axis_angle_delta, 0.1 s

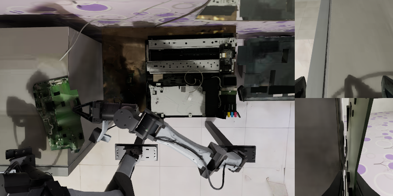R 274 374 387, 5 100 -2, 7 2 100, 12. L 116 557 471, 2 83 -55, 100 -3 0, 86. Camera 399 96 1118, -12 7 -99, -1 -100 -7

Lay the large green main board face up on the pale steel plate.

right position: 0.6 -5.2 3.0; rotation: 0.78 -0.27 -0.56 3.3; gripper: 0.0
left position: 0.0 0.0 0.0; rotation: 0.91 -0.17 0.37 0.1; gripper: 8.6
